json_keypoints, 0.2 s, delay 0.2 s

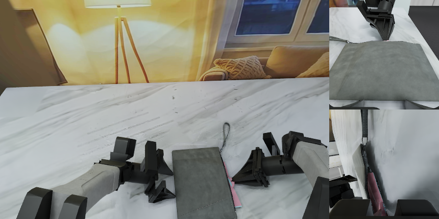R 459 -223 21, 25 79 -56, -23 -51 -83, 7. L 455 -19 10, 5 -93 -37, -100 -5 0, 74. Camera 102 -7 696, 71 0 -70, -2 -100 -2
{"right": {"points": [429.1, -317.7, 88.1, 461.9, -216.0, 31.9, 455.8, -229.8, 9.8]}, "left": {"points": [449.5, 92.1, 54.5, 408.4, -21.6, 10.1, 501.9, -16.9, 10.0]}}

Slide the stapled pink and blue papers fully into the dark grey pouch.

{"right": {"points": [421.8, -286.0, 96.2, 456.9, -188.5, 34.8, 452.3, -199.2, 18.5]}, "left": {"points": [444.1, 90.7, 41.5, 402.0, -22.4, -3.9, 495.9, -17.6, -5.6]}}
